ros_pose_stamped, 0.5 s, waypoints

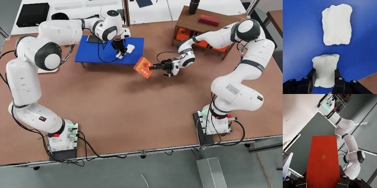R 344 -111 173, -23 95 21, -65 -31 70, 50. L 507 87 161, -1 1 -100, -62 -79 0, 37. Camera -320 -10 1136, 43 -3 -90, -10 -99 -2
right_pose: {position: {x: 0.3441, y: -0.1115, z: 0.1731}, orientation: {x: -0.305, y: 0.549, z: 0.750, w: 0.209}}
right_gripper: {position: 0.0496}
left_pose: {position: {x: 0.5074, y: 0.0866, z: 0.1612}, orientation: {x: -0.945, y: 0.326, z: 0.004, w: 0.003}}
left_gripper: {position: 0.0371}

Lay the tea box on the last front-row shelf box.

right_pose: {position: {x: 0.3439, y: -0.1116, z: 0.1732}, orientation: {x: -0.305, y: 0.547, z: 0.751, w: 0.208}}
right_gripper: {position: 0.0102}
left_pose: {position: {x: 0.4516, y: 0.0202, z: 0.2391}, orientation: {x: -0.897, y: 0.377, z: 0.004, w: -0.231}}
left_gripper: {position: 0.0000}
